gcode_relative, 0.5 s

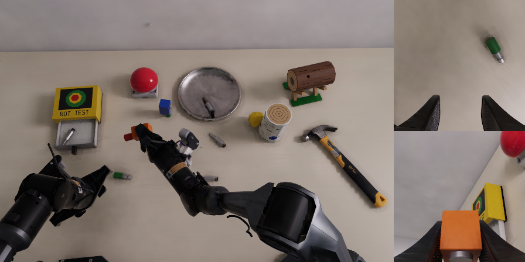R 341 133 156, 79 60 -9, 9 -26 -96, 28. L 186 251 125, 20 -6 -98, 68 -70 19, 37. Camera 1 1 876, 43 0 -90, -2 -100 0

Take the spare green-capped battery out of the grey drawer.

T1 G91 G1 X0.0 Y0.0 Z0.0 A0.0 B0.0 C0.0 S16.8
T2 G91 G1 X12.9 Y-6.3 Z5.4 A0.6 B0.0 C-19.8 S38.5
